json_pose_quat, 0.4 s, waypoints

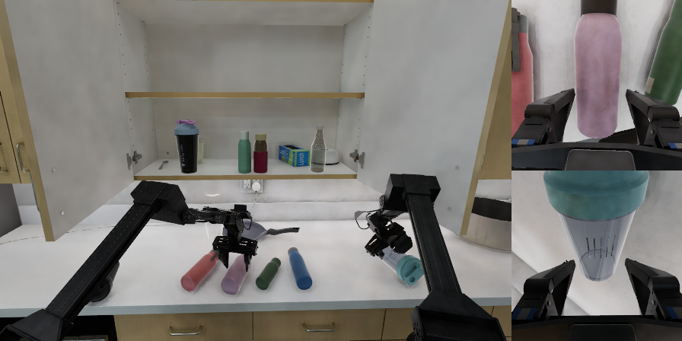R 600 -556 65, 31 -49 -82, -19 81 -56, 67. L 547 19 63, 23 -9 -97, -33 -95 1, 68. Camera -286 13 627, 96 -7 -25, -7 -100 0
{"right": {"position": [0.600, -0.556, 0.065], "rotation": [0.125, -0.138, 0.943, -0.277], "gripper": 0.067}, "left": {"position": [0.547, 0.019, 0.063], "rotation": [0.025, 0.978, -0.164, 0.123], "gripper": 0.068}}

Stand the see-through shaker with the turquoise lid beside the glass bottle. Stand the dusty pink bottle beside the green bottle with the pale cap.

{"right": {"position": [0.606, -0.563, 0.059], "rotation": [0.129, -0.136, 0.942, -0.278], "gripper": 0.068}, "left": {"position": [0.557, 0.018, 0.050], "rotation": [0.026, 0.978, -0.162, 0.130]}}
